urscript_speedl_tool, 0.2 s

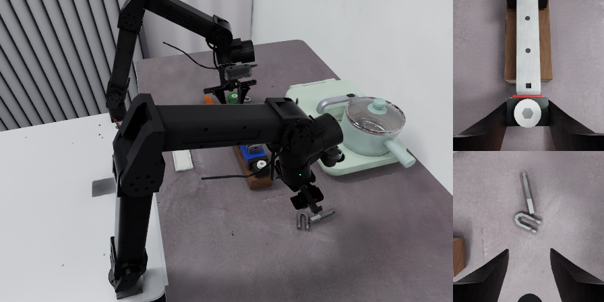R 160 567 412, 25 97 6, 26 -1 -96, 45. L 19 617 793, 15 86 -48, -96 2 -27, 40. Camera 687, -1 71 70, 100 1 0

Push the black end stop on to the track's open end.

speedl(in_tool([0.000, 0.000, 0.000, 0.00, 0.00, 0.00]), a=5) # right
rq_move(126) # right
speedl(in_tool([0.013, -0.003, 0.012, 0.00, -0.01, 0.02]), a=5) # left
rq_move(172) # left
